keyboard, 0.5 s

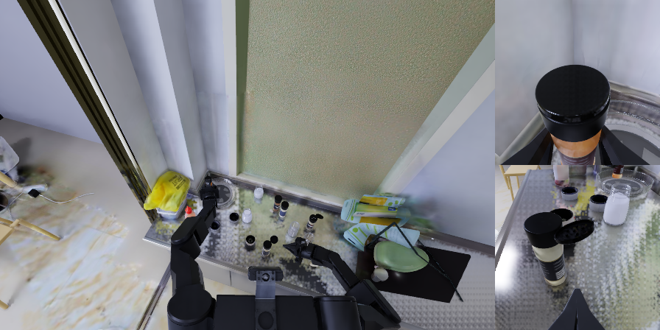R 215 1184 471, -84 37 40, 43 0 90, 0. L -190 1192 832, -15 29 94, 99 1 16, 37. Camera 1275, 2 77 64, 100 -3 0

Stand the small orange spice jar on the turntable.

L> f7 w1 x8
